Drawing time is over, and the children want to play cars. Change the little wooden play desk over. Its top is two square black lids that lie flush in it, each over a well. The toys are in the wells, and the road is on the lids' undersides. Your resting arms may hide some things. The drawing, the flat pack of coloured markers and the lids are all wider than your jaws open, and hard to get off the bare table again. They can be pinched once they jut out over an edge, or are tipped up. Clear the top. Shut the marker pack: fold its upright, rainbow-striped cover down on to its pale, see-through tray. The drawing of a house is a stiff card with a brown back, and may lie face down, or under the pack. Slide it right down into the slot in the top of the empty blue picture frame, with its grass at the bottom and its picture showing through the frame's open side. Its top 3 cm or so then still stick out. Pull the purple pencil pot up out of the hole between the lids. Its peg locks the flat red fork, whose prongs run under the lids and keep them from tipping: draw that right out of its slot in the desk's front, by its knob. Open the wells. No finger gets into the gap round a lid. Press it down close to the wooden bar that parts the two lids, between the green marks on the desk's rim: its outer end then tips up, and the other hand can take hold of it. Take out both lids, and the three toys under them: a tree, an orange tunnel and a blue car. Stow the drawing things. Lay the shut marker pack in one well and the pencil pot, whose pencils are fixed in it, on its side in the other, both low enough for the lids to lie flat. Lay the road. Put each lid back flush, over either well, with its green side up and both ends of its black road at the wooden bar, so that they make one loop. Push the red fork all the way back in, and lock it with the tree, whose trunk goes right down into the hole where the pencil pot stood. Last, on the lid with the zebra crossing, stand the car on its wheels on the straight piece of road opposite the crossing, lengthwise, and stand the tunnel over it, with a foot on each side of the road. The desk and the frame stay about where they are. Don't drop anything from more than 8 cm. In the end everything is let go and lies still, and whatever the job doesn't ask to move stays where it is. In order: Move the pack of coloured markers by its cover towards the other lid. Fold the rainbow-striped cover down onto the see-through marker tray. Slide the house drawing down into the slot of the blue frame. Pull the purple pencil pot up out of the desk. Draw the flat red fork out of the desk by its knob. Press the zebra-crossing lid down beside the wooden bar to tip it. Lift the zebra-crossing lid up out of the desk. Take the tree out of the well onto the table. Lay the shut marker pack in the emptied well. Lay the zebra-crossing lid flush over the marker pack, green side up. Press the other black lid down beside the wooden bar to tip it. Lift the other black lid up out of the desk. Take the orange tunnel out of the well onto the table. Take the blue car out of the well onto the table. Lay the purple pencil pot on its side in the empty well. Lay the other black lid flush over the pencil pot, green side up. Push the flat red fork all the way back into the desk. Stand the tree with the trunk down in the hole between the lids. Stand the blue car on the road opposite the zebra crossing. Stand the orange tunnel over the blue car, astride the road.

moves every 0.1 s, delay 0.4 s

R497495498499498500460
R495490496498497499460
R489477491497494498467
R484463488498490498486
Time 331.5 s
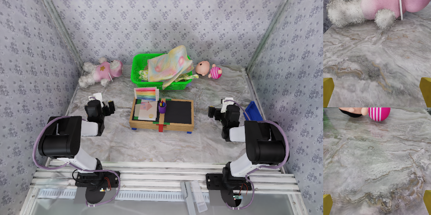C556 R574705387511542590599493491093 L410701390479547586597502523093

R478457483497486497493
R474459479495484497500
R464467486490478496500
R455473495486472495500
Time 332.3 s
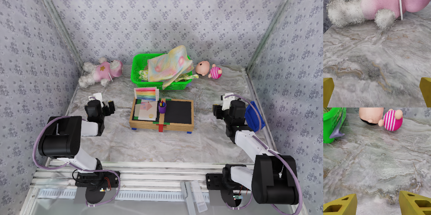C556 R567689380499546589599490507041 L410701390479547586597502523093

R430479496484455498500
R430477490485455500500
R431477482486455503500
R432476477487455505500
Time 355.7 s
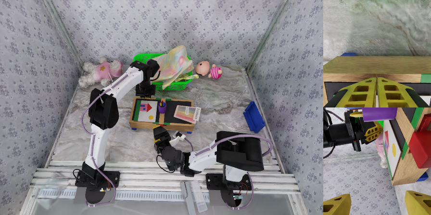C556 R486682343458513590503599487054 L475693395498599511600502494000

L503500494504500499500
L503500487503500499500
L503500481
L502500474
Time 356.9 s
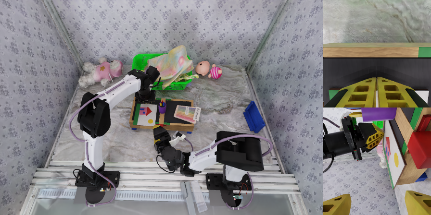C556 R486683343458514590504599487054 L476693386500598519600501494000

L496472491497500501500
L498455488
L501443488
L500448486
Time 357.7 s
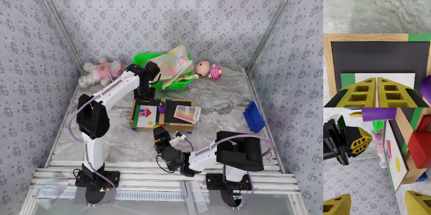C556 R486683343458514590504599487054 L476682383500599517600501494000

L499485498
L500485500503500498500
L500484500503500498500
L500485500503500498500
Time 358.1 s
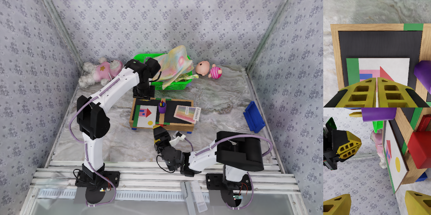C556 R486683343458514590504599487054 L475677380498599514600502494000

L500488500502500498500
L500492499
L500493499
L500494500
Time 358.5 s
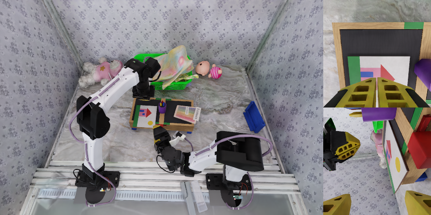C556 R486683343458514590504599487054 L475676380498599514600502494000

L500496500
L500498500
hold
hold
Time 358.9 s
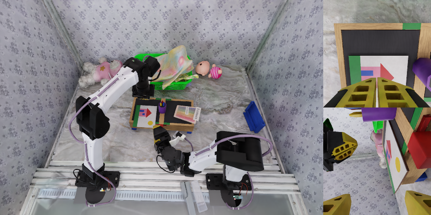C556 R486683343458514590504599487054 L475674379499599515600502494000

L500502501
hold
hold
hold
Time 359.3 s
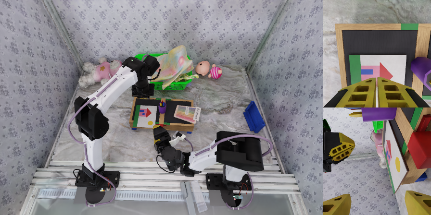C556 R486683343458514590504599487054 L475673379500599516600501494000

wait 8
R499505503 L495498505503503497540
R498511506 L491494510505506493540
R496519509 L481484517513513486540
R494527513 L473472527521518480531
R493521515 L477464523529525478523
R490509516 L490461518534530477508
R487499518501500505500 L509467503536536479500
R483496520501499505500 L520471493537539480500
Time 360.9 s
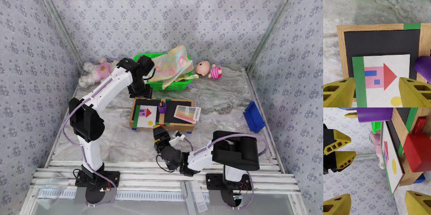C556 R486686345459515590505599486054 L470673380507598517599494490054

R484499517501499503500 L526478483537541483500
R487501514 L526481478538541484500
R491502508 L526485473539541486500
R494503506 L525488470540541487500
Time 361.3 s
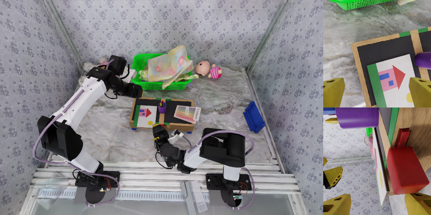C556 R485690350460516590506599486054 L461666379534587535591478466069

R495502504 L521488475536534489500
R496502504 L518486482531528490500
R496502504 L513484493524519493500
R496502504 L509485500518512495500
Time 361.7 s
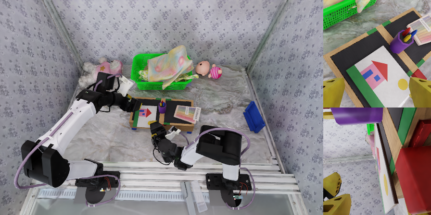C556 R482690353458515590506599486054 L464667367560570539569479431069

R497501503 L506487503513507496500
R499499502 L504490504510505497500
R499498501 L503492503508504498500
L502493503507503498500
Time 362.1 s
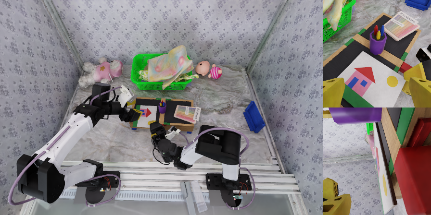C556 R482691353458515590506599486054 L467667359574556536550490414069

L502495503505502498500
L501496502503502499500
L501497501
hold
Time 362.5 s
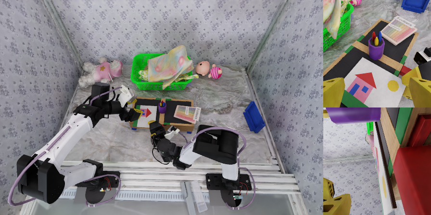C556 R481691354458514590505599486054 L468666360577553537546494411069

hold
R500501500500500500460
R500501500500500500460
R501500500500500500466
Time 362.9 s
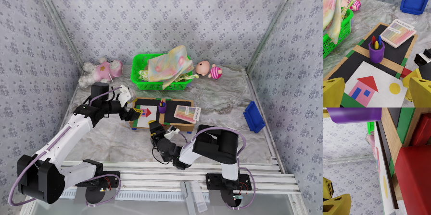C556 R481690354458514590504599487054 L468665360578550537544497410069

R501499500500501501486
R501499500
R502501500
R502502500
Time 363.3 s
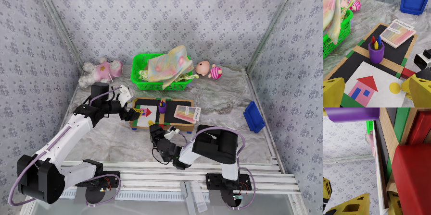C556 R481691354458514589504599486009 L468665360578550537544497410069

R502502500
R502502500
R502502500
R502502500
R502502500
R502501500 L499502500
R502502500 L499502500
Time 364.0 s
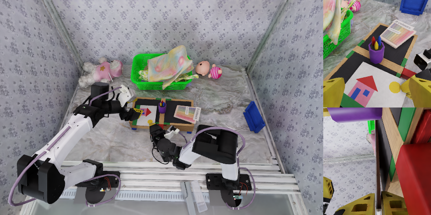C556 R481690354458513590503599487003 L469664360578550537544497410069

R502502500 L500502500
R502502501
R502502501
hold
hold
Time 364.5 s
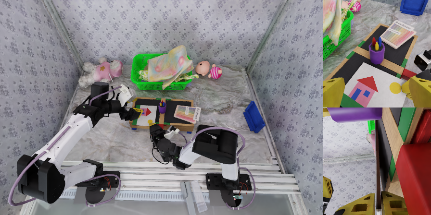C556 R481690354458513590503599487003 L469664360578550537544497410069

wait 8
R500496493
R500490486
R500478477500500498498
R497467468501498497498
R496455488505496490498
R498449513508495482498
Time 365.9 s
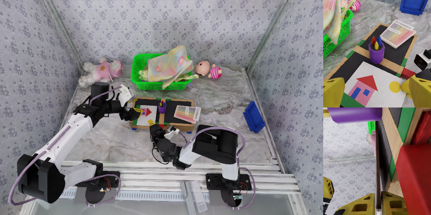C556 R481690354459513590503599487003 L469664360578551537544497410069

R503445541512493471498
R504442553514489464498
R510441551515483460498
R513442544515479457498
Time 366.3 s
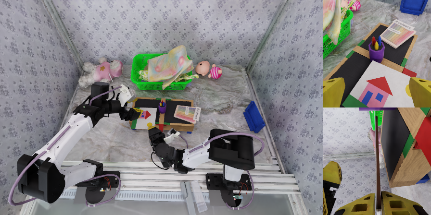C556 R481682348460516590511599487003 L469664360578551537544497410069

R521443533514477458498
R526441527514477460498
R535446523514482467498
R541450522514488473498
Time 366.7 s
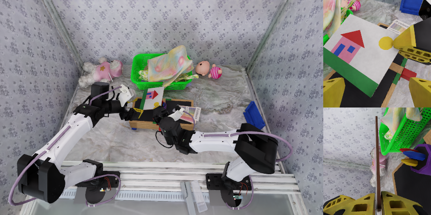C556 R490666367469520593542591495003 L469664360578551537544497410069

R547455520513493479498
R550452520514497483498
R554445516516499486498
R557439513518500486498
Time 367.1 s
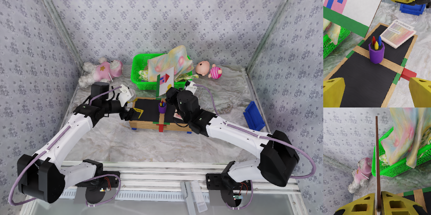C556 R505653380471525592573568504003 L469664360578551537544497410069

R559436507519501486498
R560435503519502485498
R560436496518503483498
R560435492517503481498
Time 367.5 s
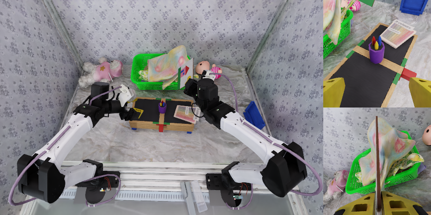C556 R528649388485528595586551499003 L469664360578551537544497410069

R559435485517504480498
R559435480516504478498
R555437472515505476498
R553436467514505474498
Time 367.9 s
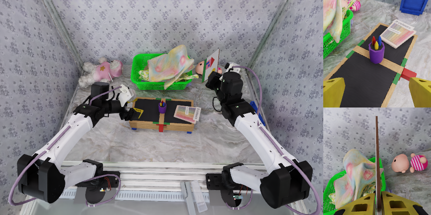C556 R554640390503522597592537488003 L469664360578551537544497410069

R547444465510504473498
R543451465506502472498
R532482479496494474498
R523511492487487477498
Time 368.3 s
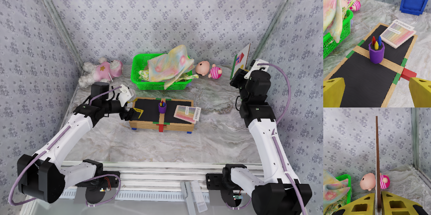C556 R580630384524516596594519473003 L469664360578551537544497410069

R514536499480478483498
R511551502477474487498
R508557495479470494498
R505558488482467498498
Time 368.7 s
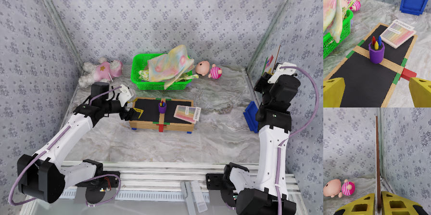C556 R601627373540515590592498460003 L469664360578551537544497410069

R502553479490465505498
R498549474497465509498
R489535480505469509498
R482521489510473507498
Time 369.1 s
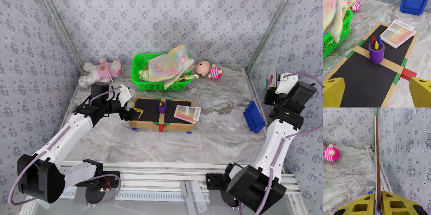C556 R613648368532541585595484472003 L469664360578551537544497410069

R478505501513477502498
R482496507514482499498
R486490509513487498498
R490487509512489498498
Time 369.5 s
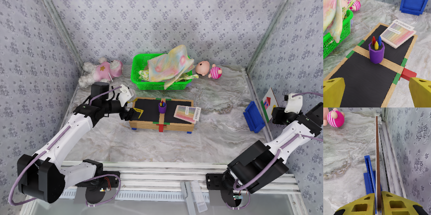C556 R620668356511556582599495490003 L469664360578551537544497410069

R493484510512491497498
R494483510512491497498
R494484509511492497498
R495484509511492497498
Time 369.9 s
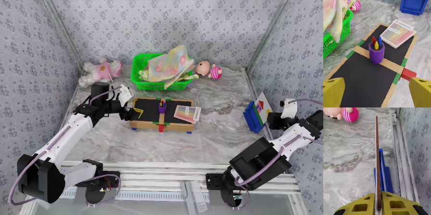C556 R616673355501555584600499500003 L469664360578551537544497410069

R495485508510493497498
R496487507509494498498
R496490505507495500498
R497493503504497500498
